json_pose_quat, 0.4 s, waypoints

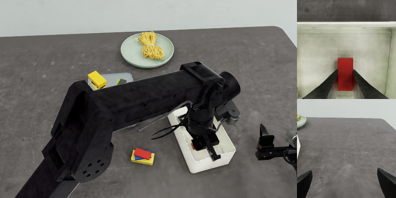R 234 -321 109, 96 -7 -28, -6 -100 4, 88. L 259 -139 28, 3 -15 -99, -99 -17 0, 18. Camera -73 29 609, 65 -6 -76, -10 -100 0
{"right": {"position": [0.234, -0.321, 0.109], "rotation": [0.033, 0.798, -0.011, 0.601], "gripper": 0.088}, "left": {"position": [0.259, -0.139, 0.028], "rotation": [0.047, 0.762, -0.644, 0.057], "gripper": 0.018}}

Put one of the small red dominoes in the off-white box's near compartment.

{"left": {"position": [0.260, -0.139, 0.023], "rotation": [0.047, 0.761, -0.645, 0.057], "gripper": 0.000}}
